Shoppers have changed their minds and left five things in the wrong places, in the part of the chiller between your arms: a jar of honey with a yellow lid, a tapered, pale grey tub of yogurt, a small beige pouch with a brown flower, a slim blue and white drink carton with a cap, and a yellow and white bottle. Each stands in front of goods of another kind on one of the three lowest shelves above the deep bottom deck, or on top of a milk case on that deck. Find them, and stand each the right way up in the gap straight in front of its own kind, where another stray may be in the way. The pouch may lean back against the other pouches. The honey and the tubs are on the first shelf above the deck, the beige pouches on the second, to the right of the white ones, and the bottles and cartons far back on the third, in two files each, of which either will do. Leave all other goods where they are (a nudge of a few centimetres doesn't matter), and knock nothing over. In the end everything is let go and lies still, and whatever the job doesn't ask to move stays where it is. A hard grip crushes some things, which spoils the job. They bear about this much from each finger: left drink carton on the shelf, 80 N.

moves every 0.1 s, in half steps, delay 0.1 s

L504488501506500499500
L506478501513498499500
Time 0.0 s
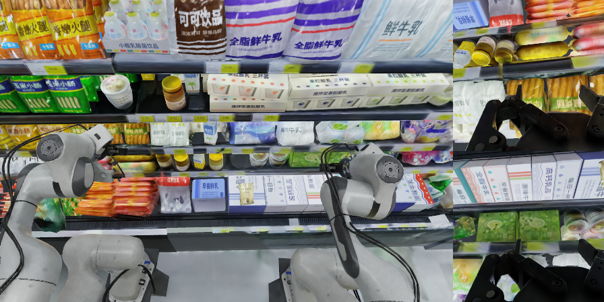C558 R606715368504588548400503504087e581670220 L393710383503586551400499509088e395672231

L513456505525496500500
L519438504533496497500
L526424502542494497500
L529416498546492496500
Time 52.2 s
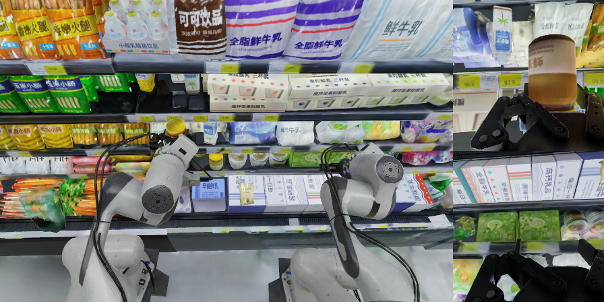C558 R606715368504588548400503504087e581670220 L461677381497547588400497498069e415685223

L523540499512500492490
L525542498512500492490
L529554498512500492490
L525536498512500492490
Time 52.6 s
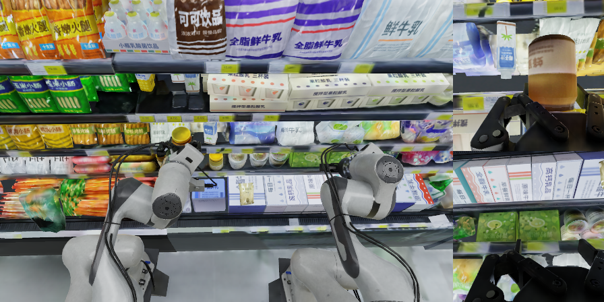C558 R606715368504588548400503504087e581670220 L463688381497547588400497498069e415687222

L523540499512500492490
L523542499512500492490
L525554500512502492490
L523538499512502494490
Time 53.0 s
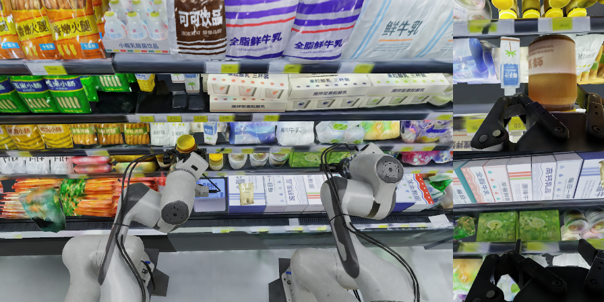C558 R606715368504588548400503504087e581670220 L466699381496547588400497498069e416689221

L523542499512502492490
L524546501510502492490
L526560502510502492490
L524544501508502492490
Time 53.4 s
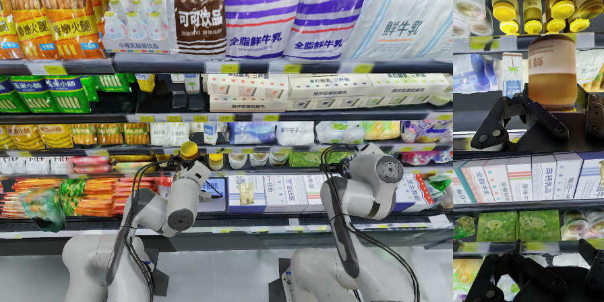C558 R606715368504588548400503504087e581670220 L467710381496545589400496497069e416691221

L524548503508502492490
L524552503508502492490
L526566504508502492490
L523548505508502492490
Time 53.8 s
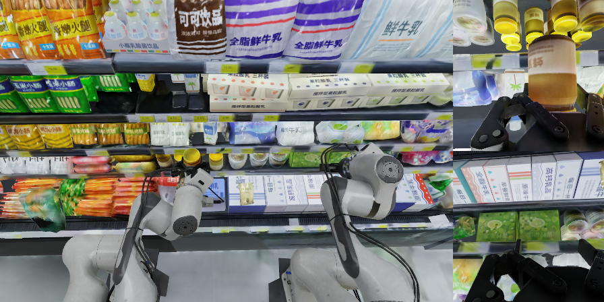C558 R606715368504588548400503504087e581670220 L469721380496545589400496497069e418691221

L521550509508502492490
L518554510506502491490
L518566512506502491490
L516550512506502491490
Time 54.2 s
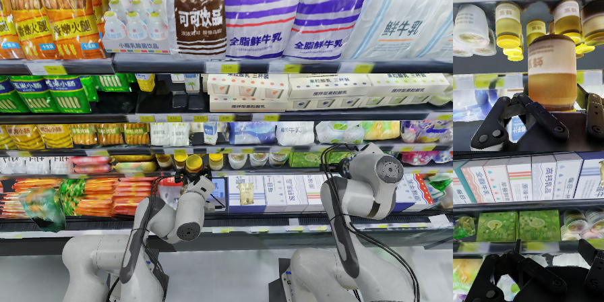C558 R606715368504588548400503504087e581670220 L469733380496545589400496497069e421691222

L514554511506502491490
L514558511506502491490e550512514
L514570509506502491490e558516515
L512550511508500492490
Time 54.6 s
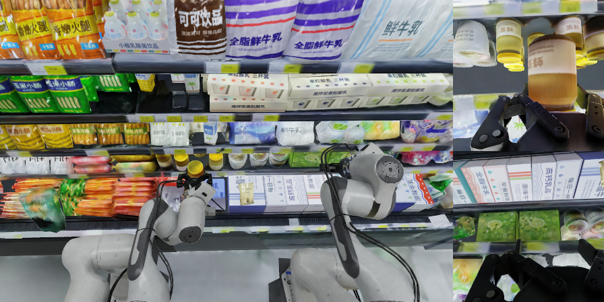C558 R606715368504588548400503504087e581670220 L470745380496545589400496498069e426691223

L509552512508500492490
L509556512508502492490
L508564510506502491490
L508550510506502491490
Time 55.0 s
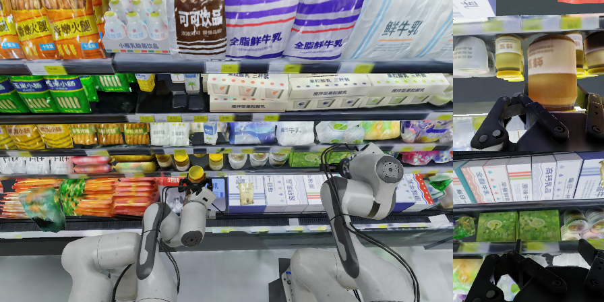C558 R606715368504588548400503504087e581670220 L469756380496544590400496497069e432693225

L507540516504502491490
L510530521506502491490
L509528523504502491490
L512524521504502491490
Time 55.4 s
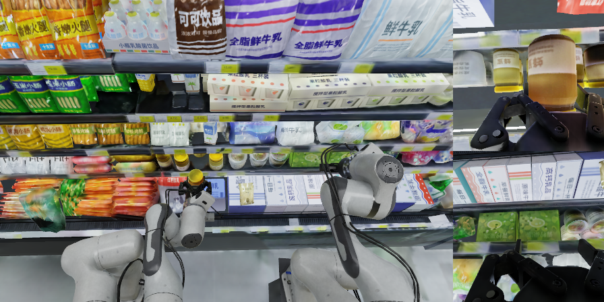C558 R606715368504588548400503504087e581670220 L468764381496544590400495498069e439694228

L516518520505502489490
L519506515505502489490
L521500517505502489490
L522494521505502489490
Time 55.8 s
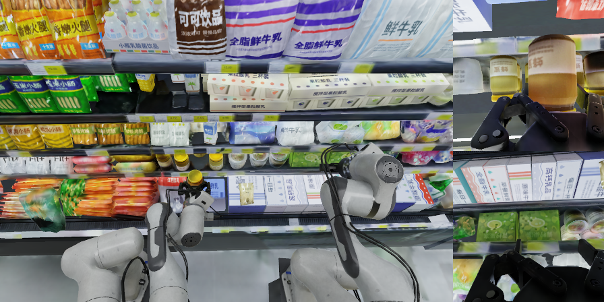C558 R606715368504588548400503504087e581670220 L467768383496544590400495497069e444695231

L521494523505502489490
L518496527504502491490
L518496527504502491490
L520494521504502491490
